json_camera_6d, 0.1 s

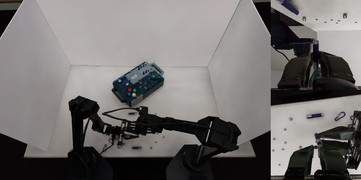R 25 241 932, -9 51 85, -99 -15 -1, 7. L 8 267 974, 96 24 12, 15 -85 50, 12. Camera 1078, -2 -51 -86
{"right": {"position": [0.025, 0.241, 0.932], "rotation": [-0.124, 0.845, -0.520, -0.988, -0.154, -0.014], "gripper": 0.007}, "left": {"position": [0.008, 0.267, 0.974], "rotation": [-0.222, 0.468, 0.856, 0.152, -0.850, 0.504], "gripper": 0.012}}

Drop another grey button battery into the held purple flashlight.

{"right": {"position": [0.014, 0.240, 0.924], "rotation": [-0.127, 0.848, -0.515, -0.986, -0.164, -0.027], "gripper": 0.004}, "left": {"position": [0.007, 0.267, 0.974], "rotation": [-0.222, 0.468, 0.855, 0.152, -0.850, 0.504], "gripper": 0.000}}
